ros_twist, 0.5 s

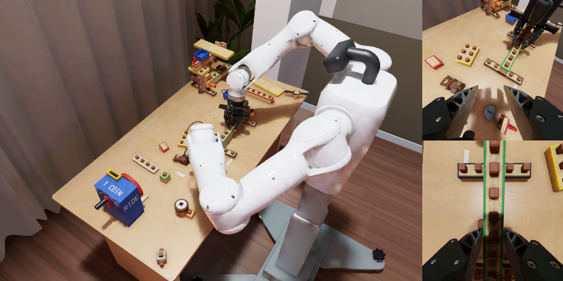R 440 -124 39, -2 19 -98, 100 9 0, 31. L 423 100 102, 30 -52 -80, -80 -59 9, 48. Camera -79 816 1036, 39 -58 -71, -83 -56 0

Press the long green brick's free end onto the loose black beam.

right_twist: {linear: {x: -0.003, y: -0.001, z: -0.017}, angular: {x: 0.00, y: 0.00, z: 0.00}}
right_gripper: {position: 0.000}
left_twist: {linear: {x: 0.000, y: 0.000, z: 0.000}, angular: {x: 0.00, y: 0.00, z: 0.00}}
left_gripper: {position: 0.049}
